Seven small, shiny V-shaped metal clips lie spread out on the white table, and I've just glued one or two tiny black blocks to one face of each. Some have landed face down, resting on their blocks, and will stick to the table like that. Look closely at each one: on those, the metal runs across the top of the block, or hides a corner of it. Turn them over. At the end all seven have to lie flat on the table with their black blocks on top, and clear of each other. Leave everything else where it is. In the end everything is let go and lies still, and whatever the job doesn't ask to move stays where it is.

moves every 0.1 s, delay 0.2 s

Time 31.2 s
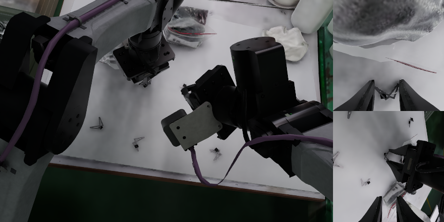C565 R513650324449570550450429549017 L495678347498600501586501550025

R485509510503491503500 L494474484486487484500
R484507511504490504500 L493473482484486484500
R483506512505490504500 L496473481483486483500
R483506512505490505500 L498473478482486483500
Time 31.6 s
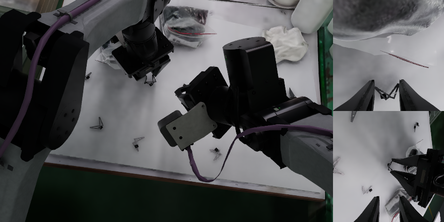C565 R510656326446571545447429547020 L496676347514599492580493560025

R483506513505491505500 L499474477481487483500
R482505514506491505500 L498475477480487484500
R482505514506492504500 L498477475479487484500
R481504515506492504500 L497479474478487485500
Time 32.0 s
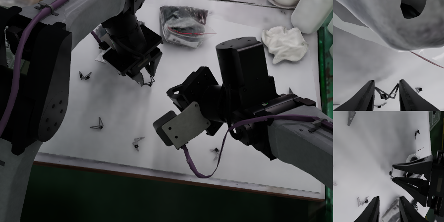C565 R507659328442569543446428544020 L496674344529594483571491570025

R482503515505494504500 L500479473478489486500
R482500515505495504500 L501480471478490488500
R482497514506495503500 L503481470478492490500
R483493512505496503500 L503483472482495493500
